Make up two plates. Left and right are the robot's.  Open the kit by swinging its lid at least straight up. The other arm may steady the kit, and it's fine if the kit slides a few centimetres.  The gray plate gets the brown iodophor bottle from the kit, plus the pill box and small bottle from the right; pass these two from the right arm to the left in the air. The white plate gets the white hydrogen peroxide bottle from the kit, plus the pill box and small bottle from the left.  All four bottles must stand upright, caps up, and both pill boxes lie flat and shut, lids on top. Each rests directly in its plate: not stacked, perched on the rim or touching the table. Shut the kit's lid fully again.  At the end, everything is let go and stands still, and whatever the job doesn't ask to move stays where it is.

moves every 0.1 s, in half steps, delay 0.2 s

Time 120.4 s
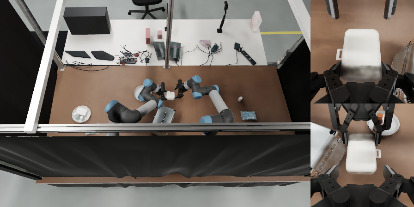C562 R550952519441581498497500600071 L530964518559581502502500400071

R506488501502500501495
R504492500
R504494500
R504496500
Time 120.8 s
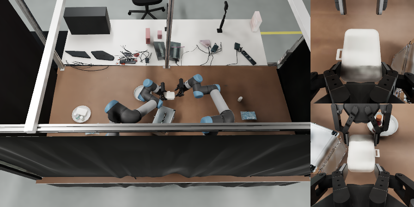C562 R551950519441581498497500600052 L530964518559581501502500400071

R503498499
R503498499
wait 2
L475504525500498500490
L407518579499488502490
L308538647499476502490
L319536637499478502490
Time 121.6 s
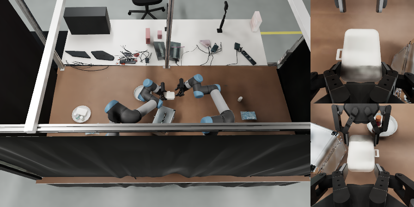C562 R551949520441581499497500600052 L529964520559581502503500400071

L234550672500470500490
L288540630500476500490
L224550642500470500490
L283538604500476500490
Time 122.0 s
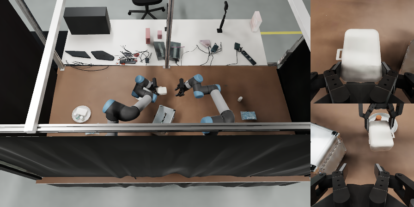C562 R551949519441581499497500600052 L504969538558581507513500401070

L250544600500474500490
L312534569501482498490
L329530557501484498490
L384522536501488498490
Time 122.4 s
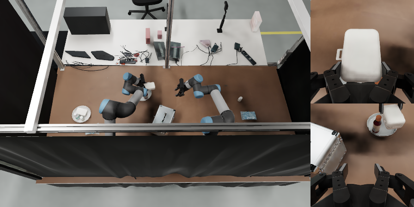C562 R551949519441581499497500600052 L476974551557581513524500403070

L424514524500492500490
L457508513
L477504507
L486502503
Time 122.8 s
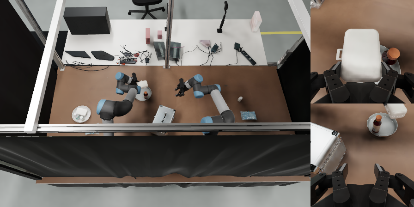C562 R551949519441581499497500600052 L463976555557581516528500404070

L491502504
L493502503
L496502502
hold
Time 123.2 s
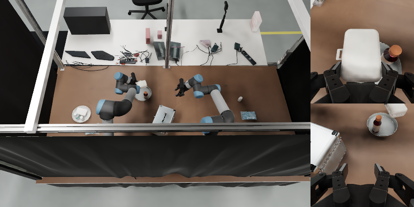C562 R551949519441581499497500600052 L462976555556581516528499404070

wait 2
L500512500
L500524500
L500534500
L500544500
L499548497
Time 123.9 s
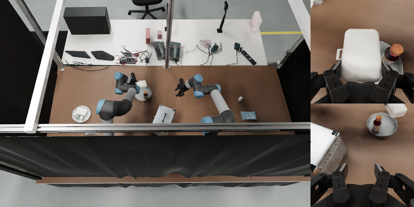C562 R551949519441581499497500600052 L462978556556581516528500404070

L499550497
L499552497
L499546497
L504544490
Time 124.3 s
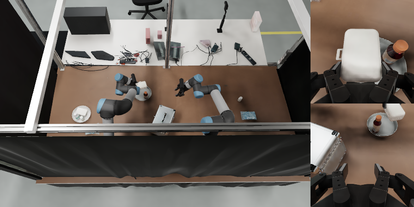C562 R551949519441581499497500600052 L461983556556581517528500404070

L507542485
L511542479
L513542475
L517542473
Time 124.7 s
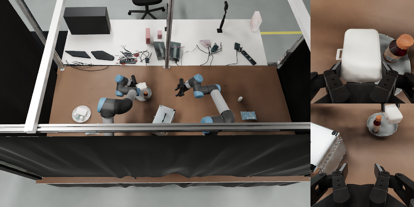C562 R551949519441581499497500600052 L462988555556581517529500404070

L515536476
L512538481
L510540487
L508546491
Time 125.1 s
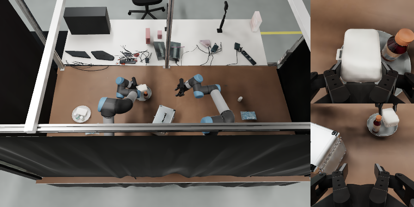C562 R551949519441581499497500600052 L463993553556581517529500404070

L506538494
L506534494
L505530496
L505522496500500500514
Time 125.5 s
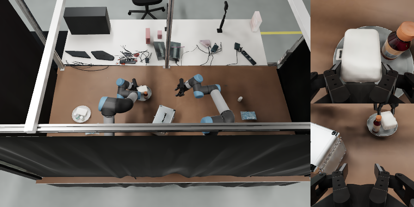C562 R551949519441581499497500600052 L463997552556581517529500404070

L505516496500500500514
L505510496500500500514
L505506496500500500514
L505504496498500499511
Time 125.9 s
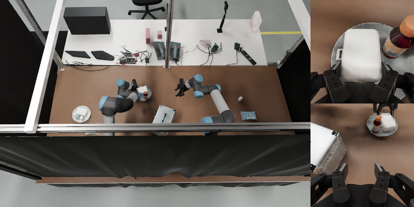C562 R551949519441581499497500600052 L463999552556581517529500404073

L505504496
L505502496
L505502496
L504502498
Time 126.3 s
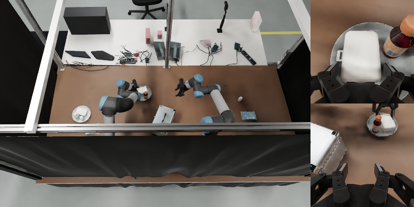C562 R551949519441581499497500600052 L463999552556581517529500404084

L504502498
L502502497
L504500498
L496478495
L490456494
L486416492
L485380491
L509362482500504500500
L534354476503508499500
L546374474503510499468
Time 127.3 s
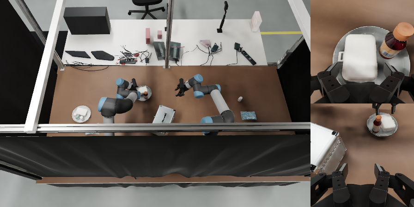C562 R551949519441581499497500600052 L462991551556581516529499404084

L552396473503512499468
L540426480503508499468
L529452487501506498490
L519470493501504498478
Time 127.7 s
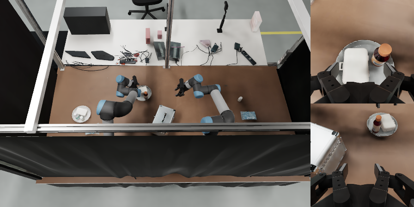C562 R551949519441581499497500600052 L467978548557581514525500403074

L512480496501502498493
L507486497
L506488499
L504490500
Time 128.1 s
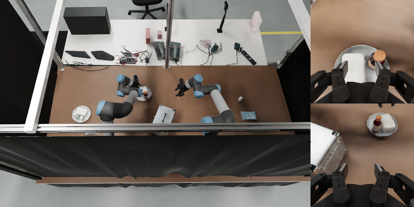C562 R551949519441581499497500600052 L468975547557581514524500403052

L503490499
L503490499
L503490499
L503490499
L503490499
L503492499
L503494499
L503496499
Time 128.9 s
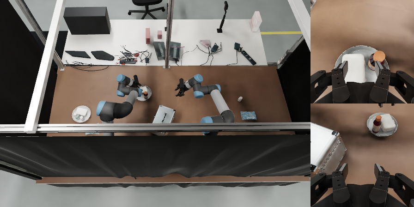C562 R551949519441581499497500600052 L469974547558581514524500403052

hold
hold
hold
hold
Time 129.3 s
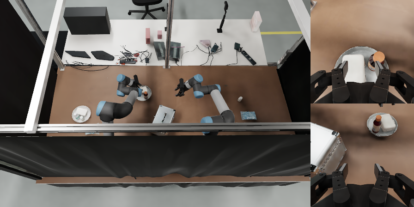C562 R551949519441581499497500600052 L469974547558580514524500403052

hold
R509502508500502500500
R537510528499508502500
R583522556500516504500
R639536588499526506500
R702552615499536509500
R675546594499530509500
R723558603500538512500
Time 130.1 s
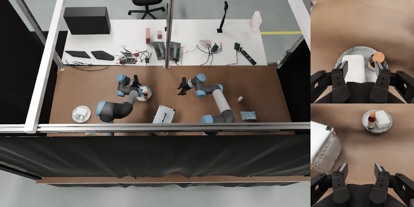C562 R562952527440580503505500600052 L469974547558580514524500403052

R772568604502546513500
R727556581501538510500
R780566579502546513500
R713550551501534510500
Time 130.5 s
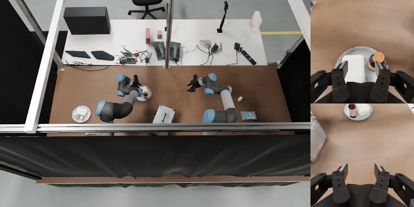C562 R590959540438577513521500598052 L469974547558580514524500403052

R772562546503544511500
R709548530502534508500
R774560521504544512500
R713548509504534509500
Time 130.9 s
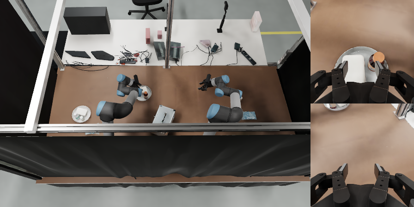C562 R619965547437574524537501593052 L469974547558580514524500403052

R775560493505544510500
R711546489505536508500
R766558469506544509500
R704544471505534508500
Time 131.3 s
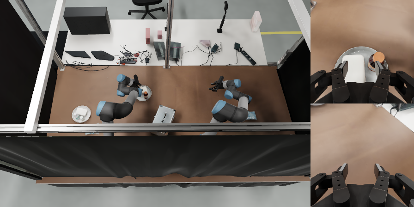C562 R648971548439571535551501586052 L469974547558580514524500403052

R752554446508544510500
R691542453506534509500
R731550431509540508500
R749554409509546508500
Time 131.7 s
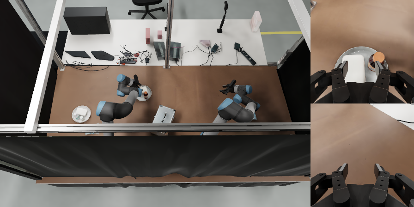C562 R676977545444568547564501576052 L469974547558580514524500403052

R704544421507536507500
R708546407509538505500
R692542402509536505500
R672540404509534505500
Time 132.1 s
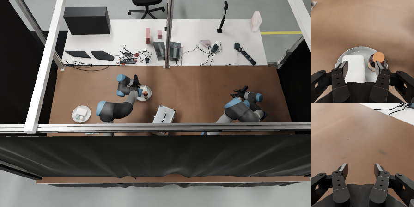C562 R702982536450565558576500565052 L469974547558580514524500403052

R638532418507528504500
R592522442505520503500
R553514464503512502500
R527508479502506501500
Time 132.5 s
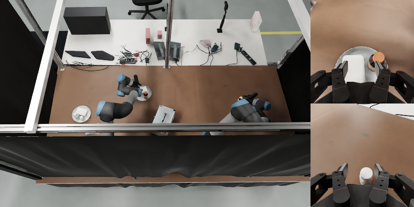C562 R722986525457562566584500555052 L469974547558580514524500403052

R512506488
R504504493
R500504496
R500504496
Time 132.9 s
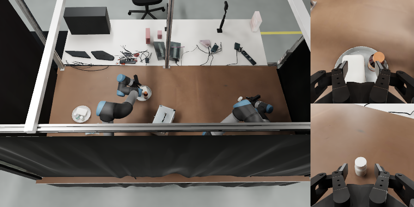C562 R725987523459562567585500552052 L469974547558580514524500403052

R499502497
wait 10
R499512502
R495524504
R494532506
R491536511
R489536514
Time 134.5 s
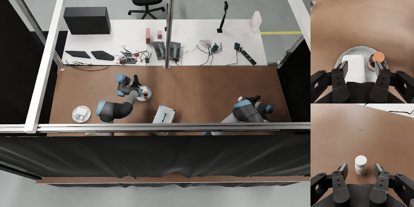C562 R725989523459561567585500552052 L469974547558580514524500403052

R487534518
R488528516
R488526516
R489524514
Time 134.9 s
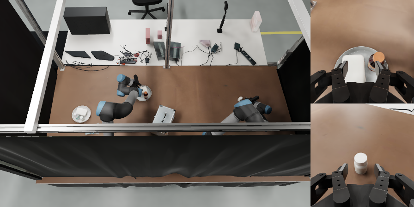C562 R724993524459561567585500552052 L469974547558580514524500403052

R489522514
R489522514
R490520513
R491516511
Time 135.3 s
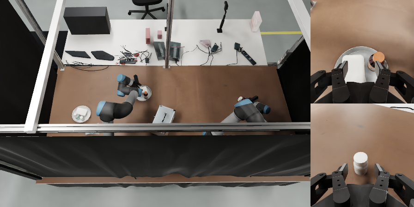C562 R723996526459561567585500552052 L469974547558580514524500403052

R492514509
R492512509
R492512509
R492512509
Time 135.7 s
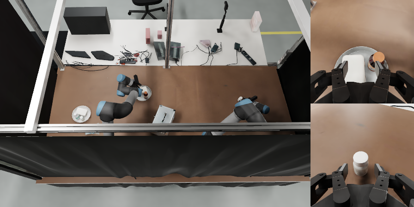C562 R722998527459561567585500552052 L469974547558580514524500403052

R492512509
R493512507
R493510507
R493510507
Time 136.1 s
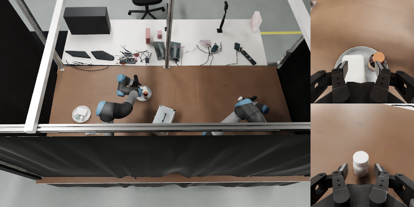C562 R722999528459561567585500552052 L469974547558580514524500403052

R493508507
R493508507
R494508506
R496508507
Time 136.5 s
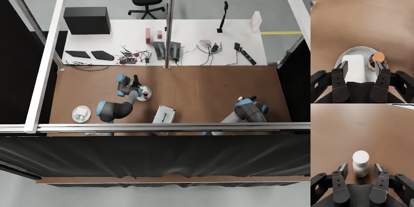C562 R721999528459561567585500552052 L469974547558580514524500403052

R496508507
R496508507
R496506507
R496506507
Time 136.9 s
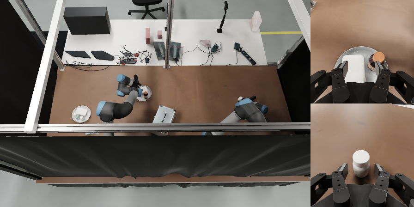C562 R721999529459561567585500552052 L469974547558580514524500403052

R496506507
R496504507
R496502507
R497502505
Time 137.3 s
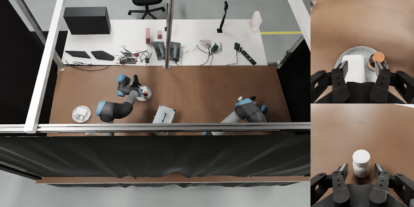C562 R721999529459561567585500552052 L469974547558580514524500403052

R497500505
R500500504
R500500504
hold
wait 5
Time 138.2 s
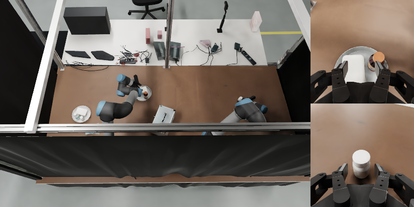C562 R720999529459561567585500552052 L469974547558580514524500403052

hold
hold
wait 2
R498500499500500500461
R498500499500500500461
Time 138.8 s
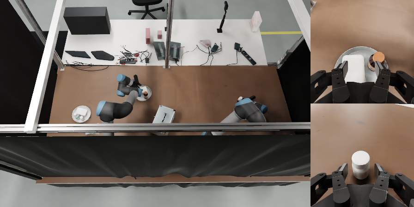C562 R720999530459561567585500552052 L469974547558580514524500403052

R498500499500500500461
hold
R498500499500500500475
R499500497500500500482
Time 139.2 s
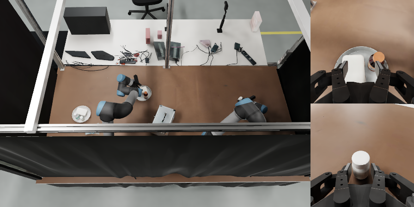C562 R720999530459561567585500552030 L469974547558580514524500403052

R499500497500500500483
R501500498500500500483
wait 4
R500484500
R500470500
R500456500
R501444498
R503454499
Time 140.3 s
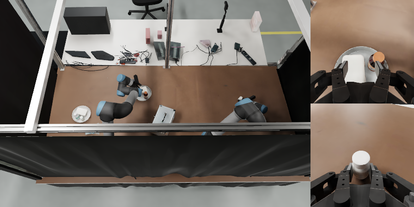C562 R720999530458561567585500552030 L469974547558580514524500403052

R503466499
R503478502
R503486502
R503490502
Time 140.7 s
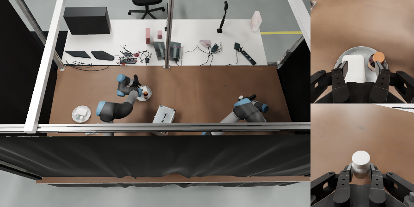C562 R720996529458561567585501552030 L469974547558580514524500403052

R503492502
R503492502
R503492502
R503494502
R503496502
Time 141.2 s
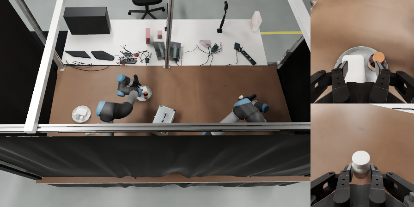C562 R720995529458561567585500552030 L469974547558580514524500403052

hold
hold
hold
hold
